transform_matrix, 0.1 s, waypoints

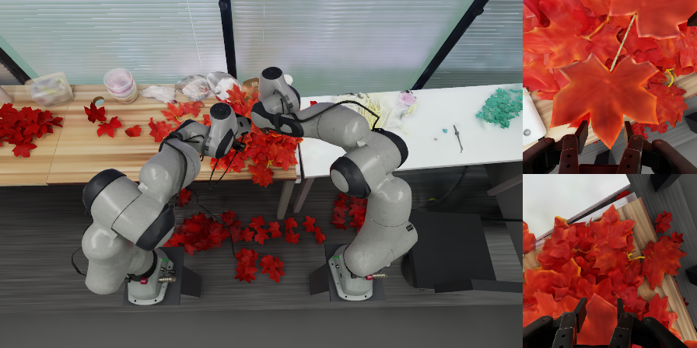R 558 -81 198, 0 0 -100, -91 41 0, 40. L 465 79 188, 15 -5 -99, -42 -91 -2, 49. Camera -175 -14 1323, 41 -3 -91, -2 -100 2
right matrix: -0.412 -0.911 -0.004 0.558 -0.911 0.412 -0.003 -0.081 0.004 0.002 -1.000 0.198; gripper: 0.040
left matrix: 0.892 -0.425 0.154 0.465 -0.423 -0.905 -0.047 0.079 0.160 -0.023 -0.987 0.188; gripper: 0.049

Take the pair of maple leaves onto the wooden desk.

right matrix: -0.408 -0.913 -0.004 0.558 -0.913 0.409 -0.008 -0.082 0.008 0.000 -1.000 0.199; gripper: 0.022
left matrix: 0.891 -0.429 0.149 0.467 -0.426 -0.903 -0.050 0.077 0.156 -0.019 -0.988 0.189; gripper: 0.022
